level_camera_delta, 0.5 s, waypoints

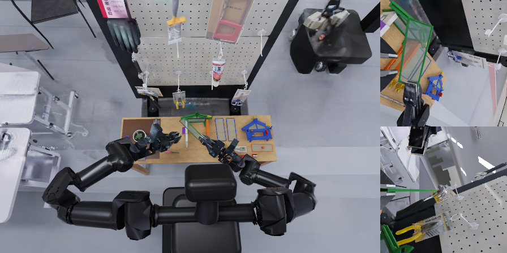R 63 1066 291, -80 -4 60, 55 38 75, 4. L -66 1010 285, 77 47 43, 57 -22 -79, 16. Camera 1354, 0 95 32, 100 0 0

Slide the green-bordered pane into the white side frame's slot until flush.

R505495512526472482496 L478509488535520502501
